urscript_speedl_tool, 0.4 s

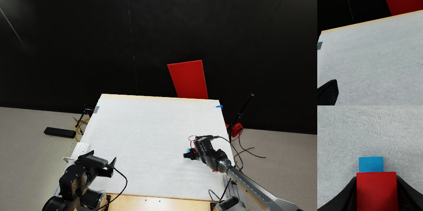R 214 794 362, -5 85 53, 99 -2 13, 37. L -221 673 277, 25 43 87, 96 2 -28, 100. Camera 880, 2 76 65, 100 -3 0

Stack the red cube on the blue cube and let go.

speedl(in_tool([-0.004, 0.001, 0.057, 0.00, 0.00, 0.01]), a=5) # right
rq_move(190) # right
speedl(in_tool([0.000, 0.000, 0.000, 0.00, 0.00, 0.00]), a=5) # left
rq_move(0) # left
